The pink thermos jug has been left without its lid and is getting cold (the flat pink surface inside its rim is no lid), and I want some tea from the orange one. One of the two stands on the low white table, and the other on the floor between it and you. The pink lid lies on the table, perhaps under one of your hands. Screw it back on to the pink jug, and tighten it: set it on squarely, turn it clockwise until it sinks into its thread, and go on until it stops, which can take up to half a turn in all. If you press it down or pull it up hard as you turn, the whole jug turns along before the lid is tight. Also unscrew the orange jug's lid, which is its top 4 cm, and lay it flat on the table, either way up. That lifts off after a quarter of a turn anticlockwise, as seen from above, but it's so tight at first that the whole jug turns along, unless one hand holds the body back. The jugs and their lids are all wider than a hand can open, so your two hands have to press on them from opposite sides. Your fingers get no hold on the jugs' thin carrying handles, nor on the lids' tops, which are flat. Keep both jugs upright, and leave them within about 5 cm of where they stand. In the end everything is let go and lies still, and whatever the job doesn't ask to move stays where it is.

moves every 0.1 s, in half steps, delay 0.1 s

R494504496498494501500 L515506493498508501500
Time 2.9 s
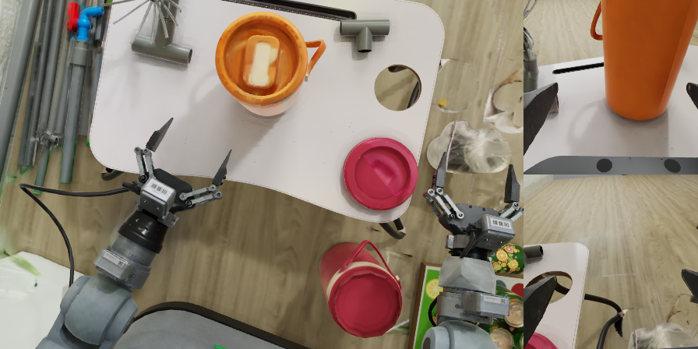C594 R573690249519529594598500480102e537680090 L466683259547524585587501451101e386664116

R489510491496486501500 L530512488496516501500
R486516484496480499500e566476471 L547518482495524504500
R483522480494476500500e576470468 L556522479493528504500e460500550
R478528478491474499500 L560524478494530506500e462502557
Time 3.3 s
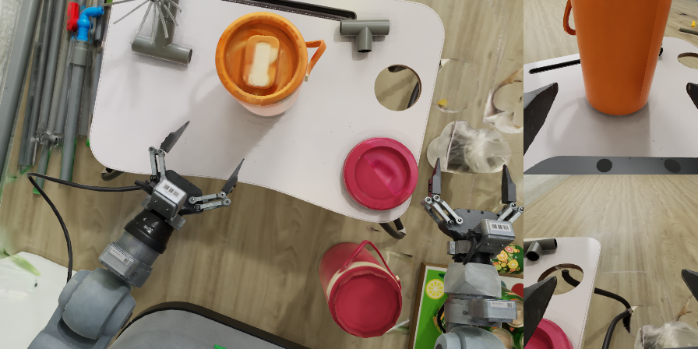C594 R570691247508530595600500491102e544678087 L473686256557528577580500440101e382664120

R478524480491474499500 L562524477496532506500
R483522480493474498500 L560524478496532506500
R483522480493474498500 L559526480494532506500
R483524480493474498500 L561524481494532506500
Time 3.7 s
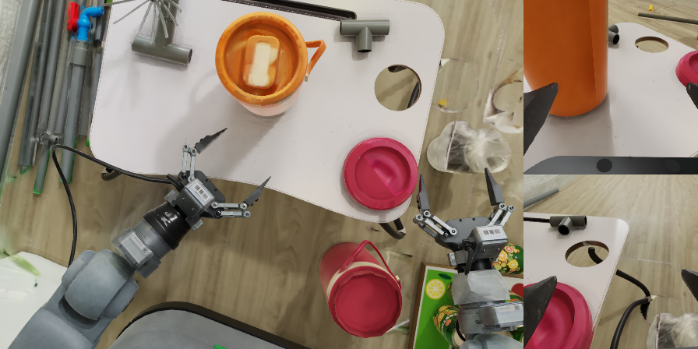C594 R564696243489536593599500512102e556673084 L486691251572533561564501423101e376665132

R483522480493474498500 L561524481496530506500
R483522482493474498500 L560526484496530508500
R479522482493474498500 L560528484496532508500
R481522481495474497500 L559526488498532507500
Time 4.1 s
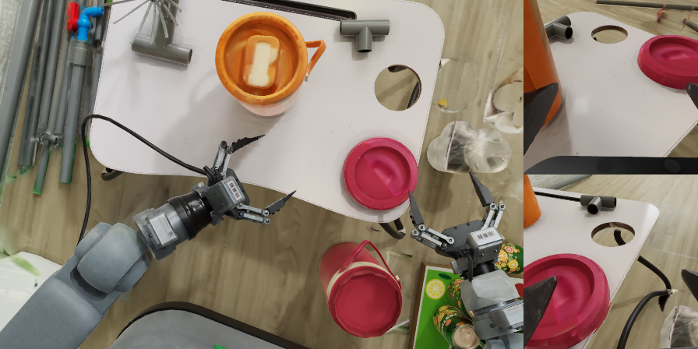C594 R559700239472540587595500531102e566668084 L499696246582538542545500411101e375668147

R479522482495474497500 L560528490499532509500
R481524481492474496500 L561530492499532509500
R479522482492474496500 L561530492499532509500
R490512491497486497500 L534522499498518507500
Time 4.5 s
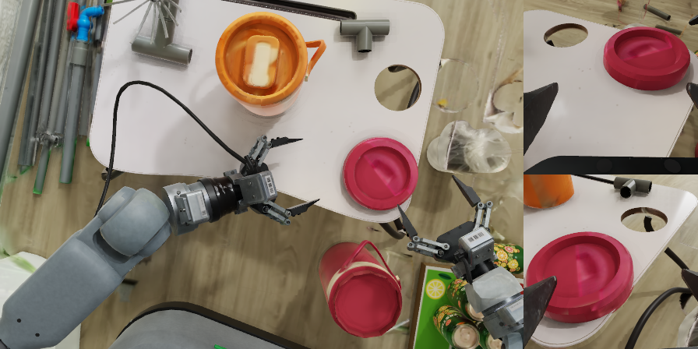C594 R554704235456544578587500549102e574664086 L512701243588543521523500403101e378671164

R491512492497486497500 L528518501500514506500
R486514490497482497500 L534522495500520506500
R492514490497484497500 L537520496499520504500
R496512493497492499500 L522512501499510503500
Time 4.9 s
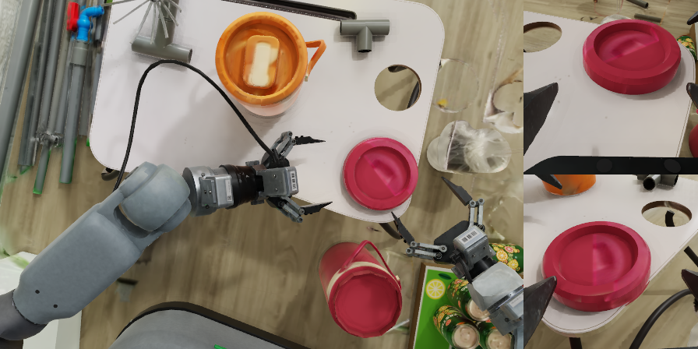C594 R551707232447547571580500560102e579662089 L520705241588547507508501400101e383672176

R496510495497494499500 L518510498499508503500
R494508494499492498500 L520510497501510502500
R496506495499492498500 L521510499501510502500
R497508497497492499500 L515510499499508503500e510496528
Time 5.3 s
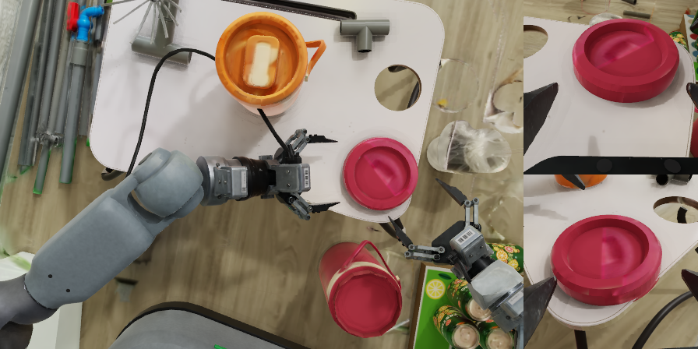C594 R550708231444548568577500564102e580661091 L523707241587549501501500400101e386672182

R497506497499494498500 L515508499501508502500e507494527
R497506497499494498500 L512506498501508502500
R496508495497494499500 L512508498501506504500
R499506496499494498500 L511508501501506502500
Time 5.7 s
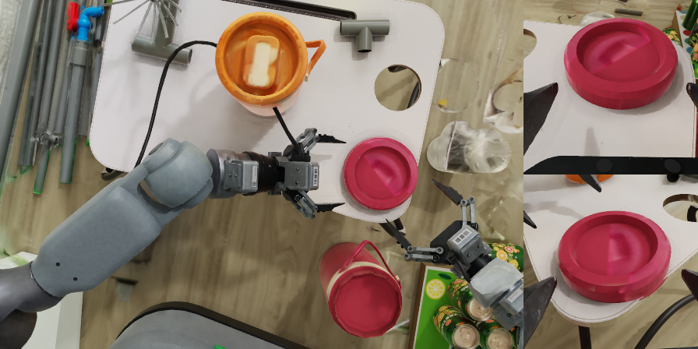C594 R549709230442549565575500567102e581661092 L525708240587550497497500400101e388671186

L510504499
L503502501
hold
hold
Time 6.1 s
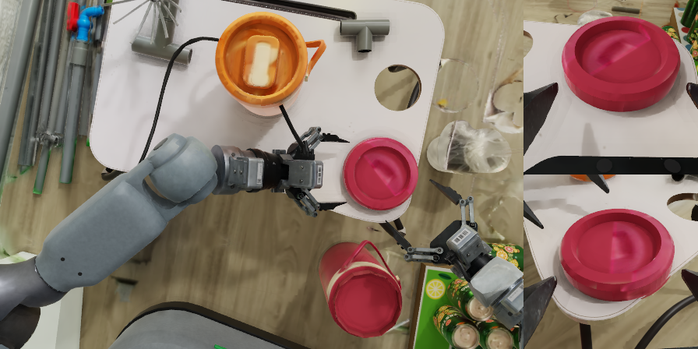C594 R549709230441549564573499568102e582661093 L527709240586550496495500400101e389672187

R500514500 L502514499
R500526500 L501528497
R491530510498502501494 L512538498499500503493
R481528519498502501494 L525536498499500503493
R482514517500500500487 L522518497500500500487
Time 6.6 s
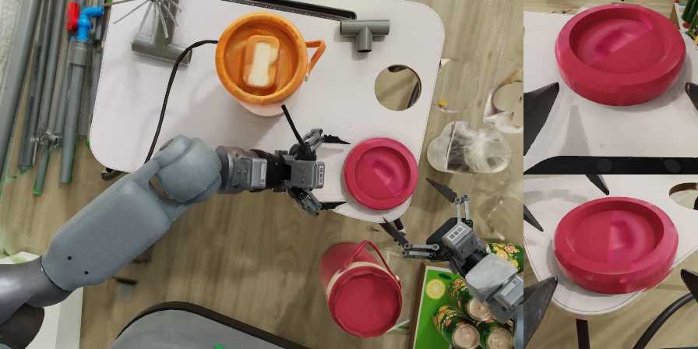C594 R547714232441550564573499568098e581662094 L529715240586551495494500400096e391672187

R490504508500500500490 L512508498500498500490
R492500503500500500490 L507502496500500500490
R492500503500500500490 L507500496500500500492
R492498503500500500491 L507498496500500500492
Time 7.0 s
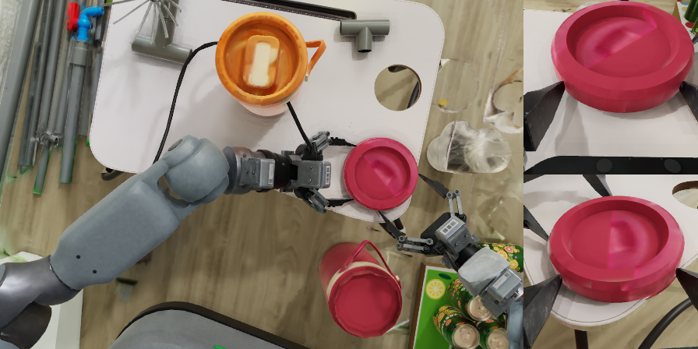C594 R546715232441550564573499568095e580663096 L530715240586551496495500400092e393673187

R492496503 L507496496499500498492
R492484501 L506486494
R492474501 L506474492
R490456491 L505456484
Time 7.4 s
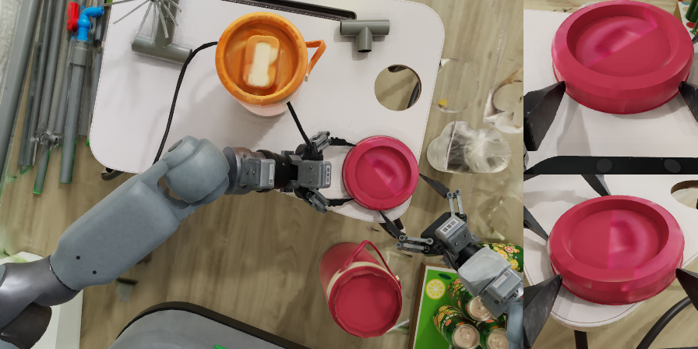C594 R547714232442551564574499567094e581662095 L530714240586551496495500400091e392673187

R488444483 L502444476
R485448463 L500448458499504498504
R482458447503500501490 L499458441
R480474435 L497474429
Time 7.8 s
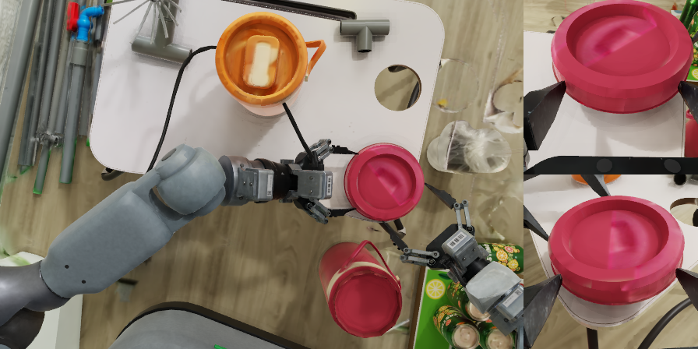C594 R546705226443551564574499567094e582658087 L529705234586551496495500400090e389672185

R478480429501502504490 L495480423501504497500
R477486427 L493484422
R476488428 L493488422499504498500
R478490429 L495492422
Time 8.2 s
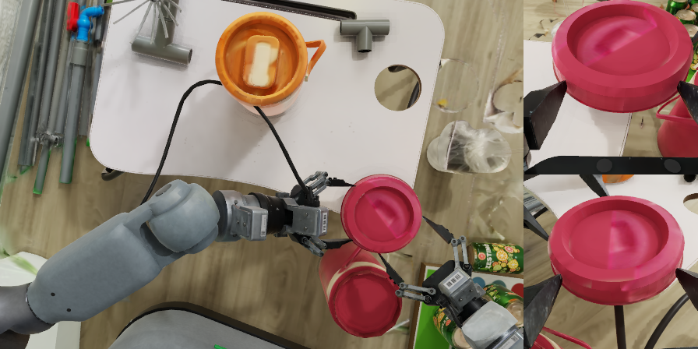C594 R544703212444550566575499566094e579650074 L527703220586551495494501400089e383671178

R477492427501500502490 L495494422499506498500e473488475
R477494427 L495496422e471486476
R477496427 L495496422
R477498427501500502490 L494498420
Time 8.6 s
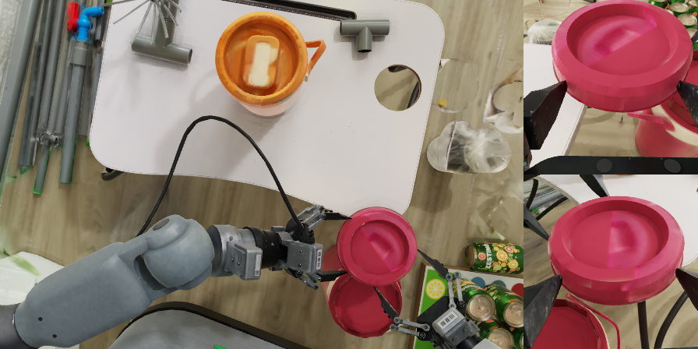C594 R542703198444550566576499565094e574642061 L525703206586551494492501400089e378669172

R477500425 L494500420499504498500
R477502427501502502490 L495502422
R478504429 L495504423497504499500
R476508430 L493508422
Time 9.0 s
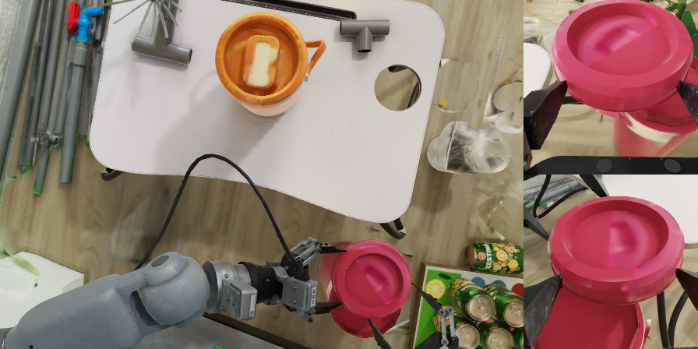C594 R540705186446550567577498564094e567635052 L524705194586551493491501400089e374667166

R477510432 L493510424499504498500
R478512436 L495512428
R479510446499500503490 L498510437
R480508454 L499506448
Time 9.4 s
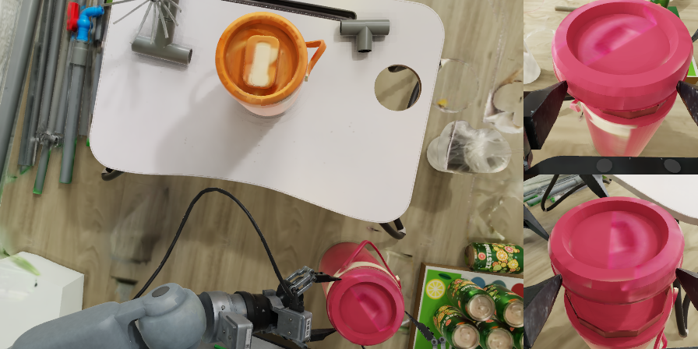C594 R538708172447551568578498563094e559628044 L522709180585552492490501401088e370665159

R485500474 L502500468
R485498480 L501498472
R485500480 L501498472499504496500
R484502478 L500500470
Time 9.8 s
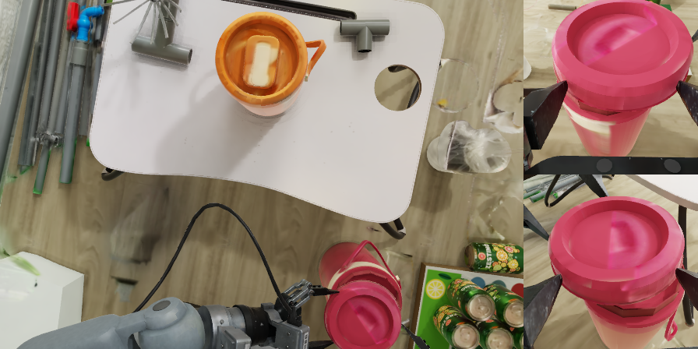C594 R537710167447551568578499562094e555625042 L521710176585551491489501401088e369664157

R485500482 L502500474
R485500482 L502500474
R485500482 L502498476
R486500484 L502498476
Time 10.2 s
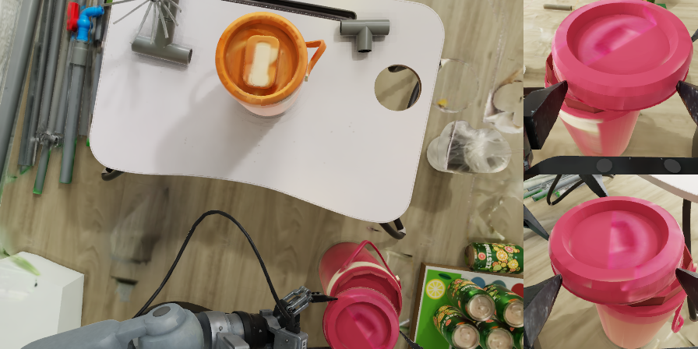C594 R537711164447551568578499562094e553623041 L520711173585551491489501401088e368663156

R486498484 L502498476
R486496490 L502496482
R485496494 L504494488
R487494498 L503494490
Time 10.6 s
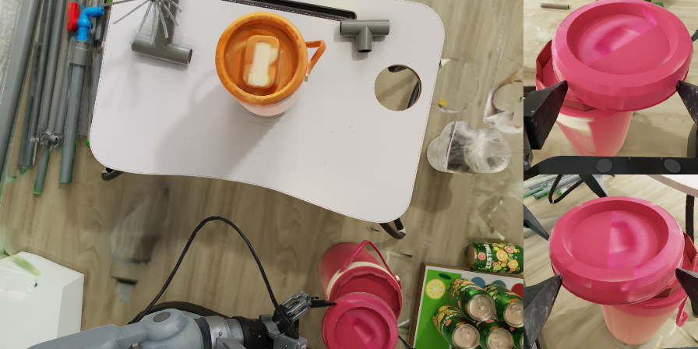C594 R537711162447551568578499562094e552623040 L520712171585551491489501401088e368663155

R487494498 L503494490
R487494498 L505494490
R487494498 L505494490
R487494498 L505494490
R487494498 L506494492
R487494498 L506494492
R487494498 L505494490
R487494498 L505494490
R487494498 L505494490
R487494498 L506492492
R494498513507500502490 L510496505504502499500
R498500526513500500490 L515498518509502497500
R502510531518498496490 L519506525514502491500
R504516530521498493490 L520514523519502487500
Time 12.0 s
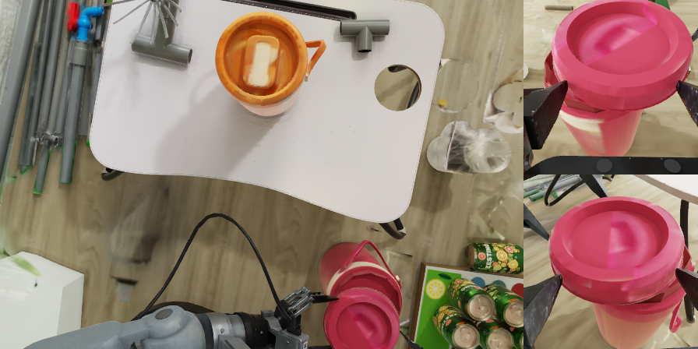C594 R538712165448548571578494562094e552626041 L521713174586551493488506401088e368663156

R497522516511498496490 L515522508510500492500
R491522505 L509522497
R491514505 L509514497
R492510509 L511508501
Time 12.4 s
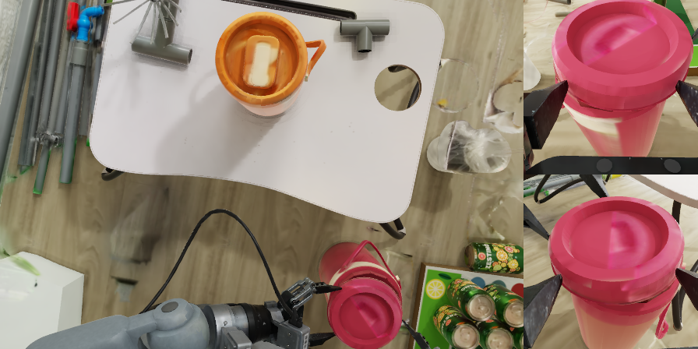C594 R540717168449545573578488561094e551632043 L523718177588548496489513402087e370665156

R494504513 L512502504
R494500515 L513498506
R494498513 L512496504
R496496512 L514496504
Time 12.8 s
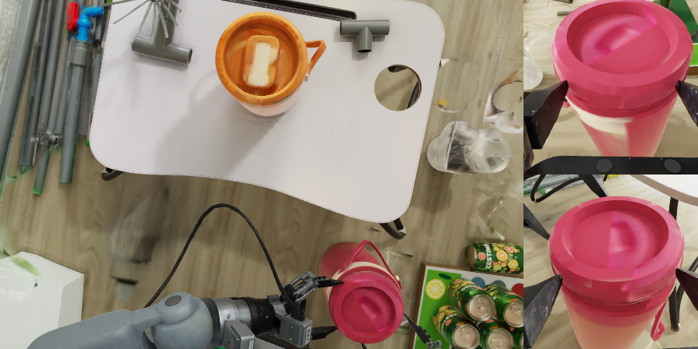C594 R541719171449545574578487561094e553634045 L524719180588548497489514402087e372666157

R492494509494498506490 L511492501492502501500
R490490508489498510490 L508488499485502505500
R490488508487498511490 L508486499483500506500
R489488506487498511490 L509486497485500505500
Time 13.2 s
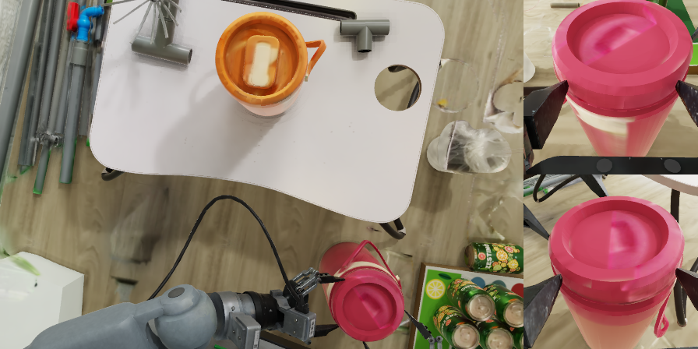C594 R541719171448548570578495562094e556634046 L525720180586551493488506401087e373667159

R489490506492498507490 L509490495489502504500
R489492504 L507492496494502500500
R488496502 L506496494
R487502498 L505502490501500496500
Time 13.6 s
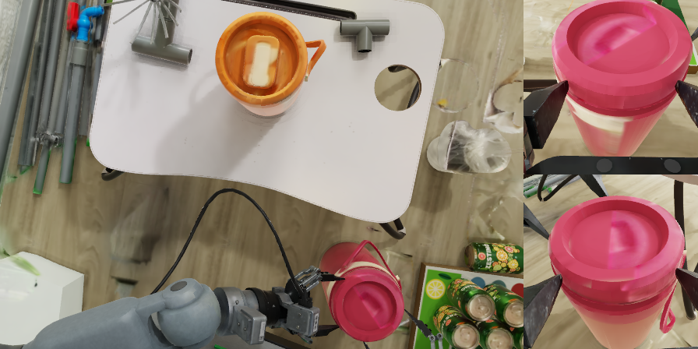C594 R541720171446551567579501562094e559634047 L525720180584554489488499401087e375669160

R484502497504498501490 L505502490
R484506497 L504506488
R484508497 L504508488
R484508495 L504506488
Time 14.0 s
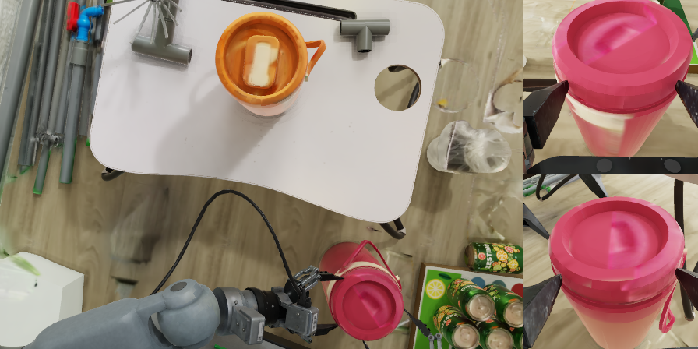C594 R541721171447550568579499562094e558635047 L524722180584553490488501401087e375668159

R484502497 L504500488
R484498497 L504498488
R486498496 L504496488
R486498496 L504496488
R484498497 L504496488
R484498497 L505496490
R484496497 L503496490
R484496497 L503496490
R484496497 L503496490
R484496497 L503496490
R484496497 L503496490
R484496497 L503496490
R484496497 L503496490
R489502498501502502490 L504500494499508496509
R492506496500508500490 L506506498500514494500
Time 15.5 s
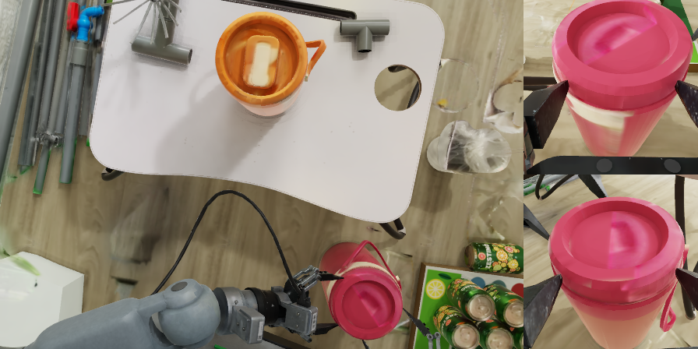C594 R541722171447550569579499561094e556635046 L525723180585552490487501401087e375669161

R487504494500518500490 L506504498499522496500
R482502491500524500490 L504504499497528499500
R480502490499532503490 L503502501498536501500
R478502491499536503490 L503502501498540501500
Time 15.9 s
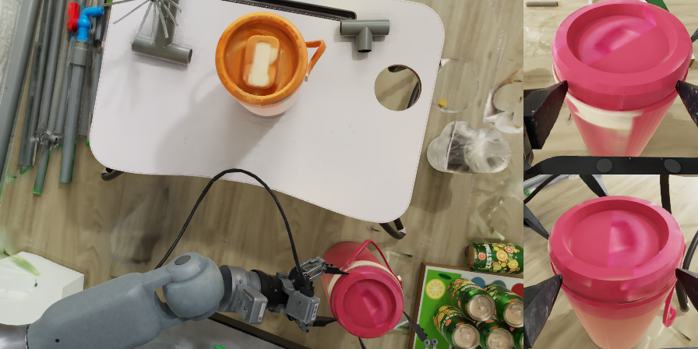C594 R540723170461549578589498546094e544633043 L525723182582551474469502405088e379670171

R476502491499538503490 L505502503498542501500
R476502491499540503490 L505504503498542501500
R475500494499540503514 L506504500496542501514
R475500496499540503509 L506504500496542501514
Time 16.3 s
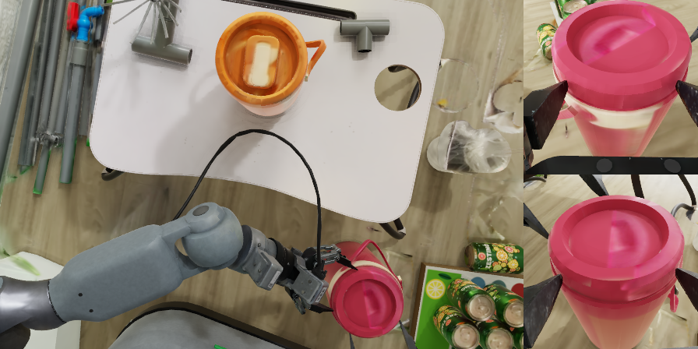C594 R538723169485549586598498519095e527629038 L527723184571551451443501418092e388671185

R482500489499522503507e482470491 L496504506498524501509
R492496482499506503500e538468487 L489504518
R509500478498482501500 L479506520
R519500481501466502500 L479510530
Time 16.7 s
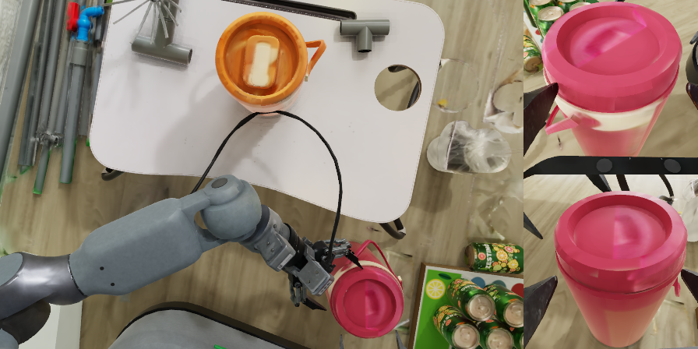C594 R535723167490550586599500511101e524625037 L526723184565550443434501425101e393672192

R535500490501462497500 L484512529
R532502500499462496500 L494510521
R526500508499462498500 L498510511
R527500512501462497500 L498510511
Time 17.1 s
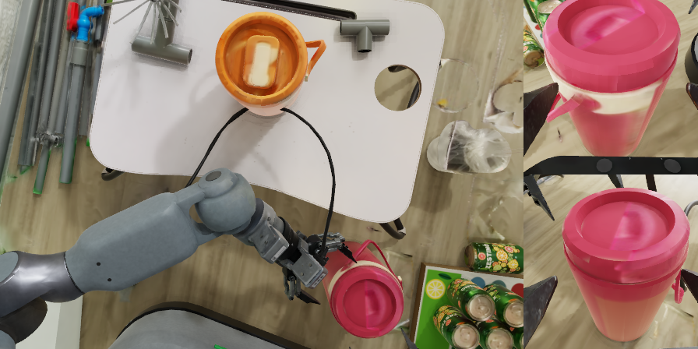C594 R539722166464550579591500541101e547626040 L523725186565550443434500425101e393671192

R527502512501462497500 L499510509
R525502513499462498500 L499512509
R526500514499462498500 L499512509
R522500516502462499500 L499512509
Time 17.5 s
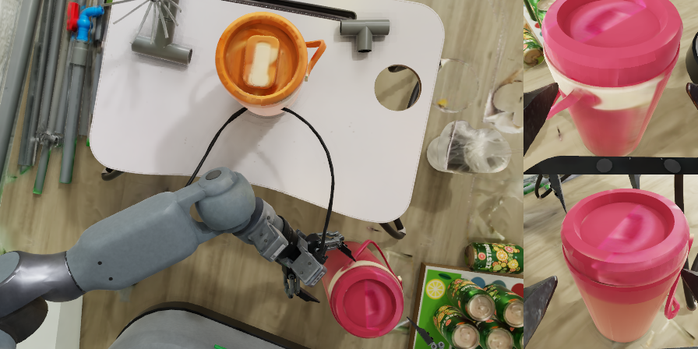C594 R543722168443550565575500566101e566630049 L523726186565550443434500425101e393671192

R518502515500464500500 L501510508
R517504513500470500500 L501510508
R513502513502478499500 L499508509
R506502513500480500500 L500508506
